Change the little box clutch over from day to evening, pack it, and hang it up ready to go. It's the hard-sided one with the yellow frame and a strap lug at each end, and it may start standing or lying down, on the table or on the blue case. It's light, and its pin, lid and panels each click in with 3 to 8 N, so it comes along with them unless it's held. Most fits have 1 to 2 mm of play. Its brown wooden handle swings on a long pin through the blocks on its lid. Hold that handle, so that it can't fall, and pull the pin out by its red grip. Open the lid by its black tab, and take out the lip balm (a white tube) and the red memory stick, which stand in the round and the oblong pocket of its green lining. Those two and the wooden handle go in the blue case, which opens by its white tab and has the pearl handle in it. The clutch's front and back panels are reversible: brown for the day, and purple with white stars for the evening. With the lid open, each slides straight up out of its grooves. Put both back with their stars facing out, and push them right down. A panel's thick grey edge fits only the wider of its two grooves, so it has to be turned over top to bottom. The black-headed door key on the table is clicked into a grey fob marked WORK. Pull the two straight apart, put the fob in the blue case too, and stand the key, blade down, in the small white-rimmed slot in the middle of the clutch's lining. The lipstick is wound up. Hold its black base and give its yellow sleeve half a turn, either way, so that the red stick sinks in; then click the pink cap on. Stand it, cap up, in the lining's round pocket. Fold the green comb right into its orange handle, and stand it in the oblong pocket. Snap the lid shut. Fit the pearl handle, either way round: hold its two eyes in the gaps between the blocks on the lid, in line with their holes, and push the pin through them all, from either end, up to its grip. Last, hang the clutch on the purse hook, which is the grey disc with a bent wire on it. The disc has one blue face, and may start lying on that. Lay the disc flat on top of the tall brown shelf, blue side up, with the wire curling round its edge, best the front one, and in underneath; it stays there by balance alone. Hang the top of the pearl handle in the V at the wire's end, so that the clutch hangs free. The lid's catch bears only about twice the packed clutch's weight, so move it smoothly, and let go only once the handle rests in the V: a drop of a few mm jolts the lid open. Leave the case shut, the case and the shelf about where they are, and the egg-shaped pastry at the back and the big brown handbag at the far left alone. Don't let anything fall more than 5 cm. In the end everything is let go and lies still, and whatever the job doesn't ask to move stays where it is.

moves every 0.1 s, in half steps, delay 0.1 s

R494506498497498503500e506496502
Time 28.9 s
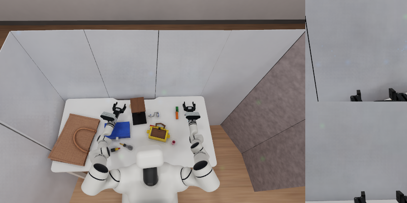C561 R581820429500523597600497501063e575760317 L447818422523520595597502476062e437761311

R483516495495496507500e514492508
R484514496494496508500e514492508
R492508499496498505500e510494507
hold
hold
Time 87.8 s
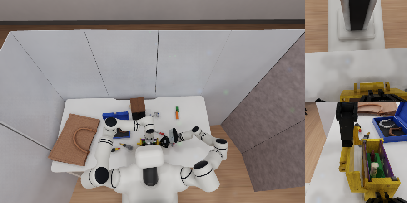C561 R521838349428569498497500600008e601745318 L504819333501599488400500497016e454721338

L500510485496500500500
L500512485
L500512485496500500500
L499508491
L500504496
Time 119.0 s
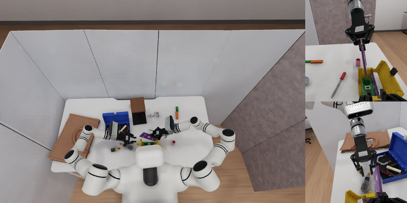C561 R505801352416554494505518598004e605729325 L480812348588547502502501400023e406748301

R505502489481510533497 L507444503499496476500
R503500488483508534497 L507444503499498476500
R499500491489504521497 L504470502499498487500
R499500493490504519497 L506474502500498489500
R497494497492504525497 L507466503500498485500
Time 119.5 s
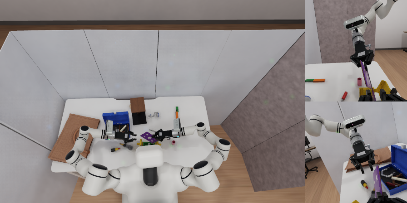C561 R507801351405531494504530595004e603744317 L482800349595531503503500400023e407750301

R500500496489506521497 L506466502500498485500
R496498494493504512497 L504484502501500494500
R494498498460510502497 L510488502500500496500
R496498500433514500497 L513490501501500494500
R497498501440512498497 L514488502501500494500
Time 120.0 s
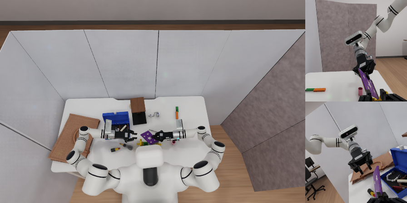C561 R507801350402519496507553585004e598750316 L483794349597523504504500400023e408750301

R498496504449510498497 L514494502
R498496504451510499497 L516498504
R498496504451510499497 L516502504
R499498502451510497497 L514502502
R498498504430514496497 L511502500
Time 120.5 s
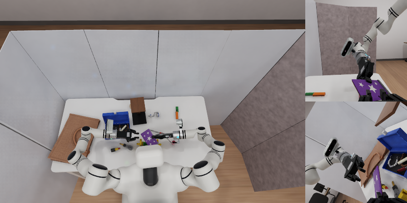C561 R507801349402519495515587546004e598749317 L487793349598521504504500400023e409751301

R498498504408518498497e504480517 L504502500
R498496504402520495497e503478519
R500494511402520495497
R499494506404520496497
R499498502402520495497
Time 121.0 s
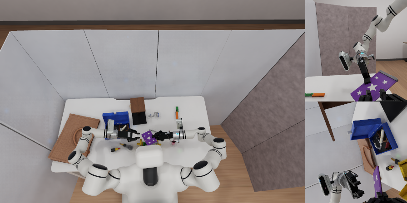C561 R507801349402519495519589458004e599745320 L488793349598521504504500400023e409752301

R498496504402520495497
R498496506402520495497
R498494506402520495497
R498494504401518497497
R498496504446510499497e490486518
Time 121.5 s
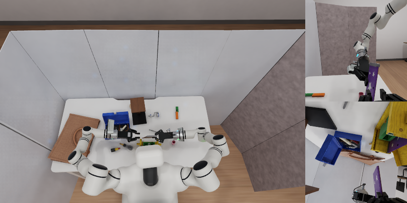C561 R507801349402519496507514401004e599741323 L488794349598521504504500400023e409752301

R496496505491502501497e493490512
R494494504
R497496501
hold
hold
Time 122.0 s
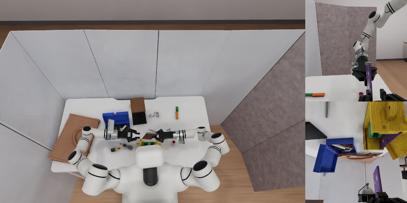C561 R507800350402519496504500400004e598740325 L488794349598521504504500400023e409752301

hold
L519504502
L534508501
L538508499501500498500
L529506499
L518504499
L515500500
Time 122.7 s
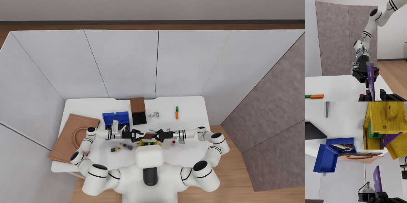C561 R507800350402519496504500400004e598740325 L494796350598521504505500400023e411754300

L515502500
L515502500
L515502500
L515500500
L515500500
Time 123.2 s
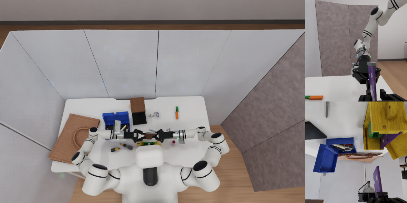C561 R507800350402519496504500400004e598740325 L498797350598521505505500400023e413755300

L511500500
L506498501
hold
L502498501500500500476
L502498501500500500476
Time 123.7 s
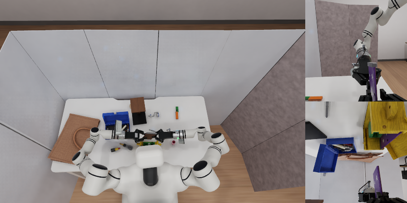C561 R507800350402519496504500400004e598740325 L499797350598521505505500400018e413756300

L500498500500500500488
hold
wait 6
R498500499500500500519
R498500499500500500519
R500500500500500500515
